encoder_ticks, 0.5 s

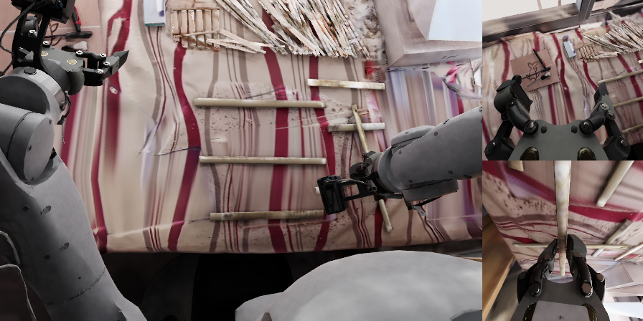R joints 26 -86 -73 -115 -11 5 25, 265 -174 33, 4 -6 -100, 97 24 2, 16. L joints 84 -85 -117 -117 62 -34 -70, 451 348 217, 77 -21 -60, -25 -97 1, 121. Camera 152 204 852, 18 -15 -97, -2 -99 15
2340,1071,1218,744,1918,2104,2327,16,3002,1077,717,719,2754,1667,1255,121

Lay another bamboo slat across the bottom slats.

2403,1084,1229,700,1931,2085,2335,0,3002,1077,717,719,2754,1667,1255,121
